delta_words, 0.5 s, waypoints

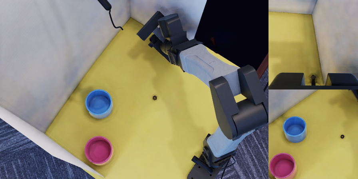R 119 1030 445, -19 82 53, 67 -29 68, 9. Camera 1045, 0 96 29, 100 0 0

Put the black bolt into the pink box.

R left 20 up 45 near 19 tipaway 1 ccw 1 tipleft 2 close 9
